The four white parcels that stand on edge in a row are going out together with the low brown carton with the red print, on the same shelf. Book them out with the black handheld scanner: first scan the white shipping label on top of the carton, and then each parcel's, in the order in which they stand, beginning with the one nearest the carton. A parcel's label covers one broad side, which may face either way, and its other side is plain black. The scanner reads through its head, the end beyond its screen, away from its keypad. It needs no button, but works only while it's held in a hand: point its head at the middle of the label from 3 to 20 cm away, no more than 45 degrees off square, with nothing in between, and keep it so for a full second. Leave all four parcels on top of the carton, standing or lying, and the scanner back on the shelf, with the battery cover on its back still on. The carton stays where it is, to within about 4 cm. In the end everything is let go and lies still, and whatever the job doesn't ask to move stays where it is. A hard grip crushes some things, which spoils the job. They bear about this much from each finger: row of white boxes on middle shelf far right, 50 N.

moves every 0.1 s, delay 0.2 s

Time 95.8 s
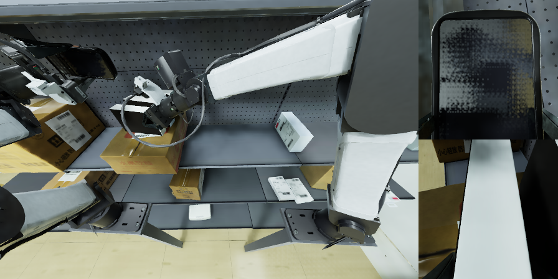C544 R447559335414549517520501598046 L416517343553487584490597521071

R525479498505501515500
R526485500503504510500
R529488503502507505500
R528491503501508503500
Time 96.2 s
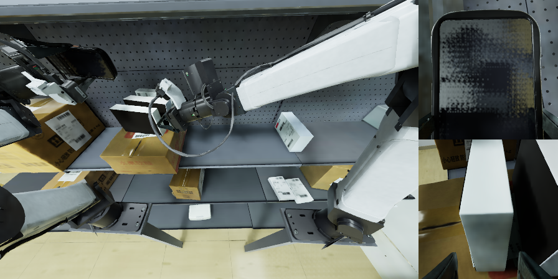C544 R458558334410539520522500598046 L416517343553487584490597521071

R533492506500512502500
R537495507500515501500
R530497507499513500500
R532498508499514500530
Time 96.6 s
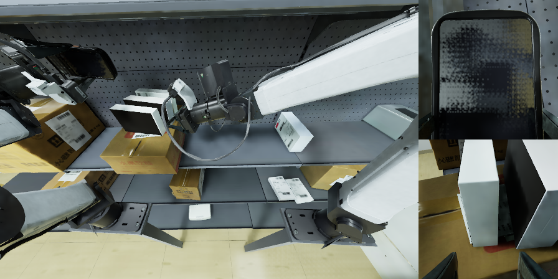C544 R468558333412539526529501596046 L416517343553487584490597521071

R536501508498515499530
R532504505498513498516
R535504506498514498500
R537506506497515498500
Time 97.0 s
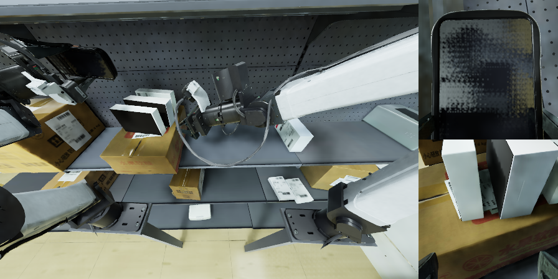C544 R478559333416541535539502592075 L416517343553487584490597521071

R546511504496516497500
R549510505496517497500
R549507505497517497500
R549507504497518497500
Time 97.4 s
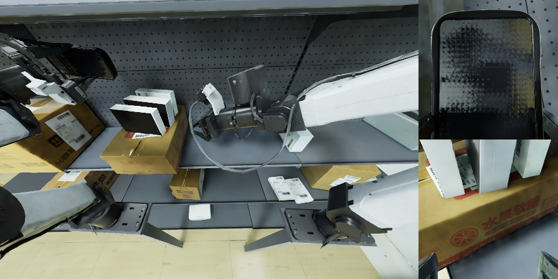C544 R489561333421543544550503586075 L416517343553487584490597521071

R549509503497518497500
R550511502496517496500
R550512503496517496500
R550513502496517496500
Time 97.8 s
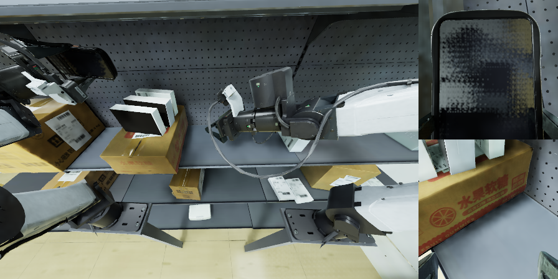C544 R502561333428545553561503579075 L416517343553487584490597521071

R550514501495517496500
R550514500495517496500
R550514500495516496500
R550515499495516495500
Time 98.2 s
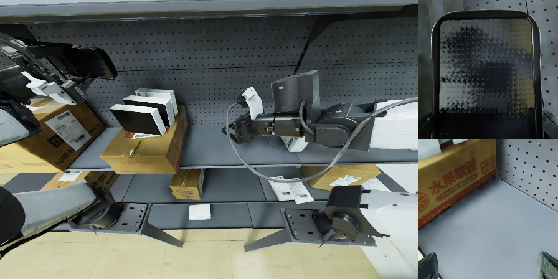C544 R516563333438547563572503569075 L416517343553487584490597521071

R549516498494516495500
R548517497494515495500
R547517496494514495500
R546518495494512495500
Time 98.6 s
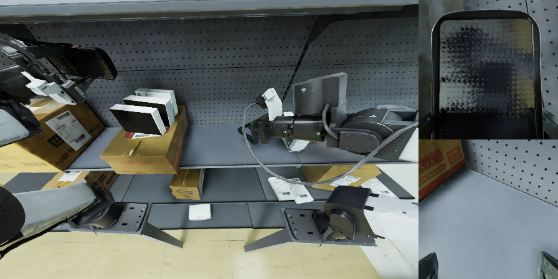C544 R532564333450549571583503556075 L416517343553487584490597521071

R545517494494512495500
R544517494494511495500
R542517493494511496500
R542517493493510496500
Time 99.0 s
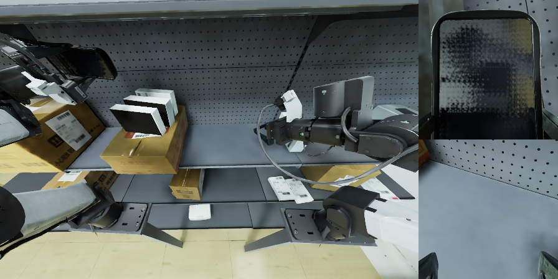C544 R547567333463552577591503542075 L416517343553487584490597521071

R541517493493510496500
R540515494494510497500
R539515494494509497500
R538516494494509497500
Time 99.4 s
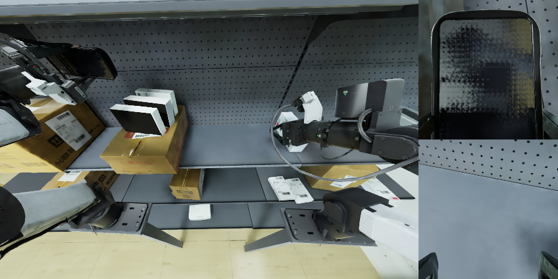C544 R561568333475554580596502529075 L416517343553487584490597521071

R539514494494509498500
R536514495495508498500
R524512495495505499500
R518510496495503499500
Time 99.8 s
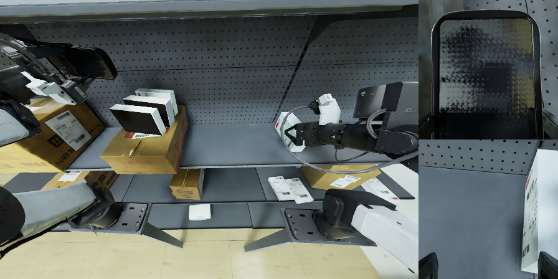C544 R577571333490558581599500511075 L416517343553488584490597521071

R516509496496503499500
R518507497496504500500
R517505498497504500500
R513504499498503500500
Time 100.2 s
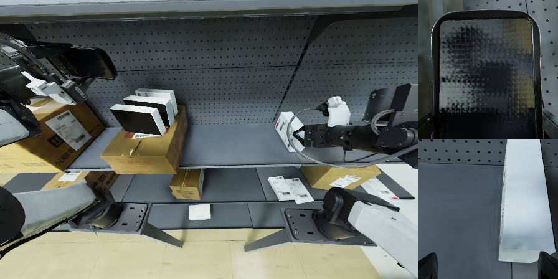C544 R584573332496560580600500505075 L416517343553488584490597521071

R510501499499503500500
R509499500500503500500
R509499500500503500500
R510500501500503500500
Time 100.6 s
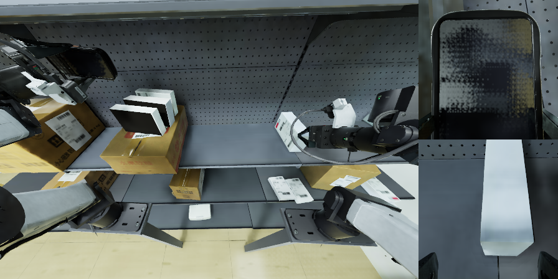C544 R588574331499562578600500500075 L416517343553488584490597521071

R510499501500503500500
R508499502
R505498502
R502496502
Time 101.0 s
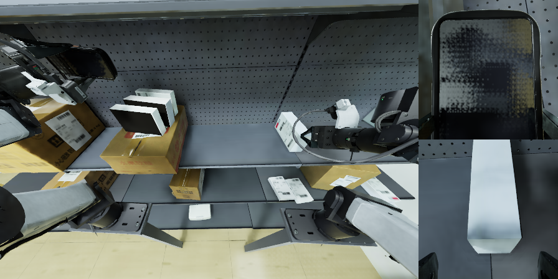C544 R591575331502563578600501496075 L416517343553488584490597521071

R501496502
R501496502
R501496502
R501497501
R501497501
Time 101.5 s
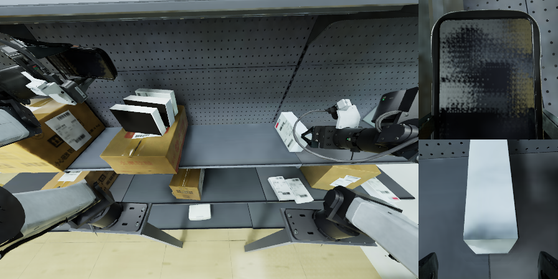C544 R591575331502563578600501497075 L416517343553488584490597521071

R501497501
R501497501
R501497501
hold
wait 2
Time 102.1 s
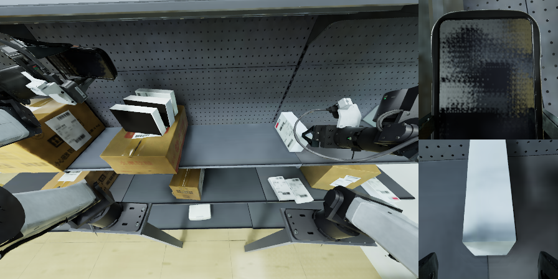C544 R592574332502562578600501497075 L416517343553488584490597521071

hold
R500496506508501499500
R501491513516501499500
R502496518522501498500
R503502521524501499500
R503509526522501499500
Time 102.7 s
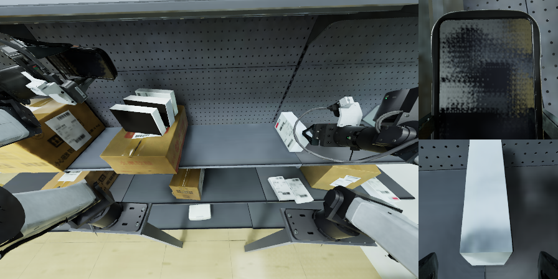C544 R592573334504554584600499496075 L416517343553488584490597521071

R504512530520502499500
R503505523515502499500
R502501520512502498500
R503495518510503497500
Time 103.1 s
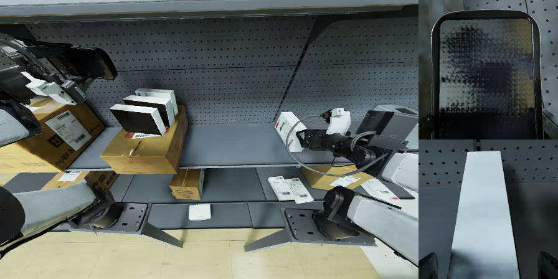C544 R593583341503545589600502496075 L416517343553488584490597521071

R501502516506502498500
R501510510502502500500
R501510507
R500504506502502500500
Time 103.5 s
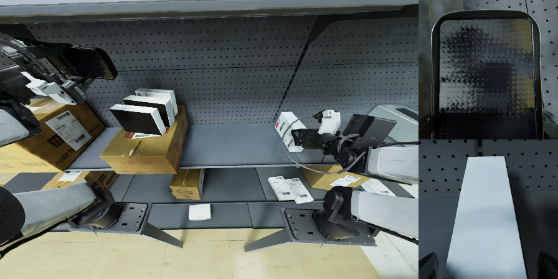C544 R593585346503541591600500497075 L416517343553488584490597521071

R499506505
R499507504
R499505503
R499505503499501501500
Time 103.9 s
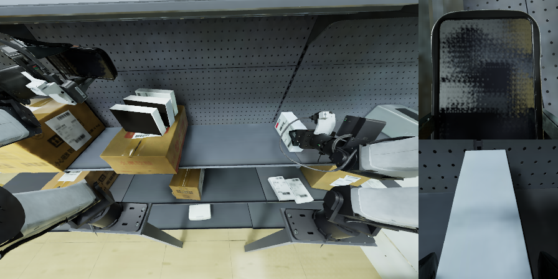C544 R593586348503540592600500497075 L416517343553488584490597521071

R499506502
R500507502498500501500
R499505501
hold
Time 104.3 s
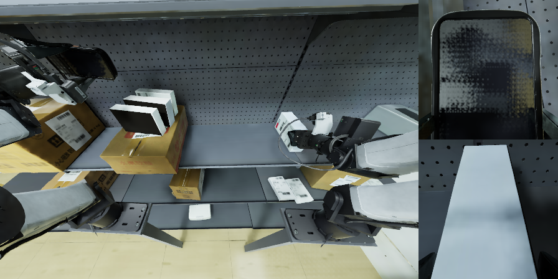C544 R593588349503541591600500497075 L416517343553488584490597521071

hold
R499501499
R499502499
R499502499
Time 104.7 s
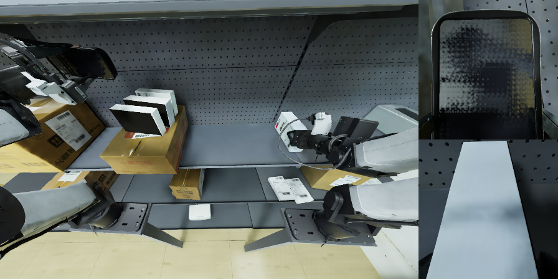C544 R593588350503541591600500497075 L416517343553488584490597521071

R499501499
R499502499
R499502499
R499502499
R499502499
R499502499
R500502499
R500502499
R501502498
R501502498
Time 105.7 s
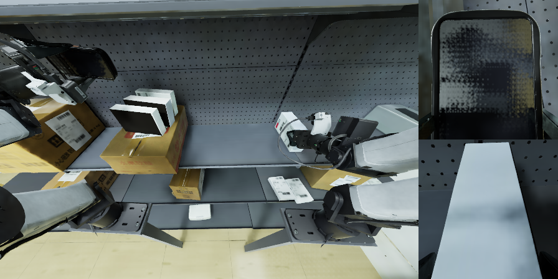C544 R593588350502541591600501497075 L416517343553488584490597521071

R500502499
R500501499
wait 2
R500500499500500500468
R500500500500500500468
R500500500500500500483
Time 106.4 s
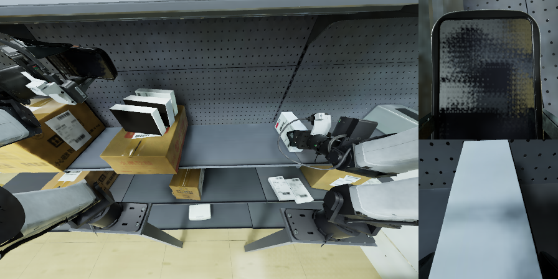C544 R593589349503541591600501497068 L416517343553488584490597521071

R500500500500500500495
R499500500500500500495
R499500500500500500495
R499497499499500500505
R499494498499501501500
R495484497
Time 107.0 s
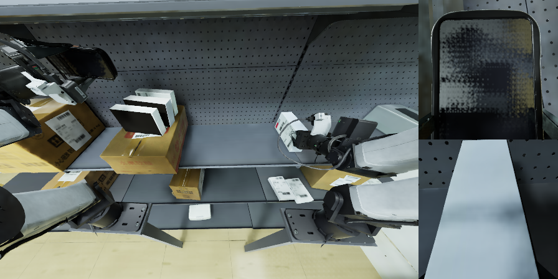C544 R593589349503542591600500496049 L416517343553488584490597521071

R492475497
R483469499500499502500
R476467501500497503500
R469474500499495505500
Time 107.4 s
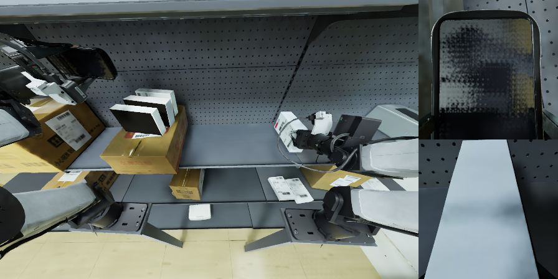C544 R589584347502542591600501497049 L416517343553488584490597521071

R467481498497494506500
R466484497497494506500 L499499508503493498490
R466481499499495506500 L499498516507486496490
R466475501501495506500 L506499523508482494490
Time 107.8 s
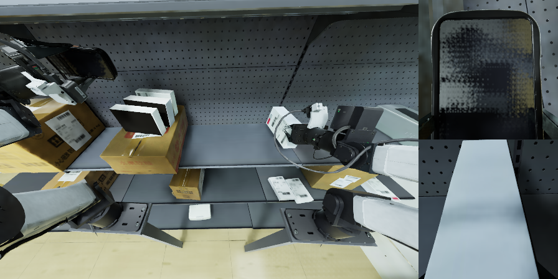C544 R577579346491545589600507507049 L416517343553487584490597521071

R467471502503495506500 L508504527508480493490
R467468503503495506500 L509508527505478494490
R467466503504495506500 L510511526504477496490
R466467504504495507500 L514511519502476500490
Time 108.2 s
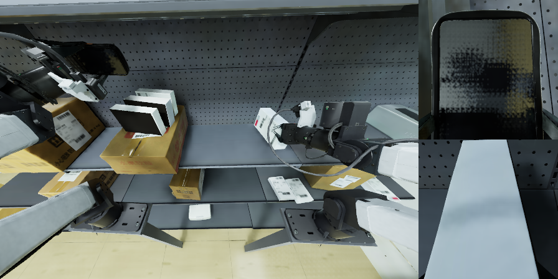C544 R564576344479546586598512517049 L425517349544478587495596526071

R466469505504495507500 L516510513501476504490
R465469504504495507500 L516508502499476510490
R464468504503495507500 L514505495498476514490
R463466504504495508500 L511504485495477518490
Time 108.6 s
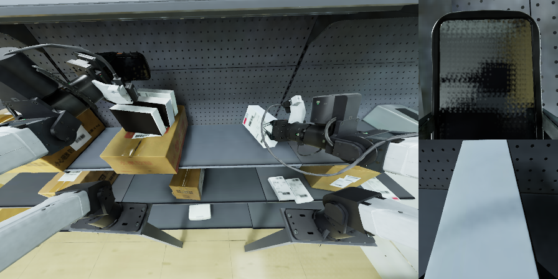C544 R551572343469546583595518526049 L437523353533482593491597522071

R463465505504495508500 L509502479493478520490
R463465505504495508500 L505497473493480521490
R462464505503495509500 L502490469494482521490
R461461505504494509500 L499488469494486519490
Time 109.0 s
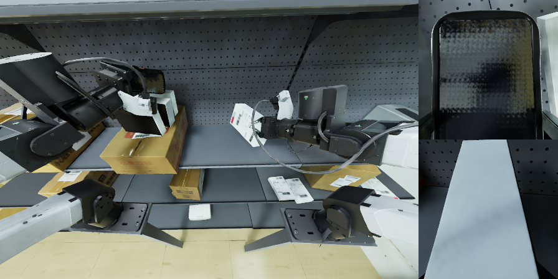C544 R538568341458546578591523535049 L447531346524499597469595508071

R461461505504494510500 L499489469494488518490
R461461504504494510500 L504488474495494513490
R463463504504495510500 L508488479496499508490
R471464506505496509500 L507487487498501503490
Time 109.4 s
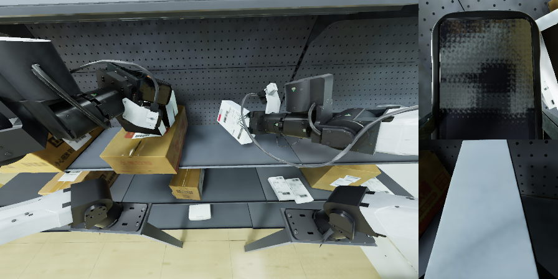C544 R525563340449545573586529542049 L453531334520512597449586500071

R476465506506497509500 L502488494
R478466507506498509500 L500487498501498496490
R477466506506497509500 L500484499503499494490
R479466506506497508500 L501482500503499493490
